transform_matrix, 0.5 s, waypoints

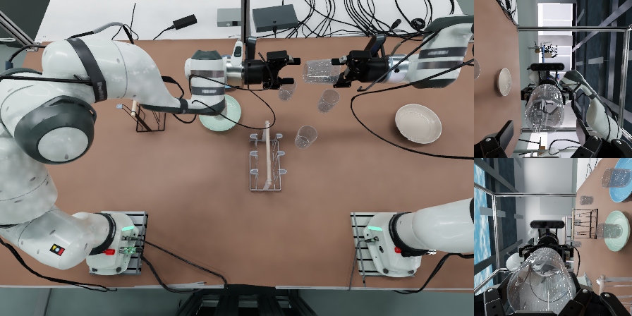R 485 -251 344, 1 100 0, 0 0 -100, 80. L 482 -153 348, -1 -100 0, 0 0 100, 89. Camera -10 29 936, 32 2 -95, 0 -100 -2
right matrix: 1.000 -0.004 0.005 0.485 -0.005 -0.001 1.000 -0.251 -0.004 -1.000 -0.001 0.344; gripper: 0.080
left matrix: 1.000 -0.005 -0.006 0.482 -0.006 -0.005 -1.000 -0.153 0.005 1.000 -0.005 0.348; gripper: 0.089

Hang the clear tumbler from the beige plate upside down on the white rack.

right matrix: 1.000 -0.004 0.006 0.481 -0.006 -0.005 1.000 -0.251 -0.004 -1.000 -0.005 0.342; gripper: 0.040
left matrix: 1.000 0.003 -0.006 0.485 -0.006 -0.003 -1.000 -0.182 -0.003 1.000 -0.003 0.344
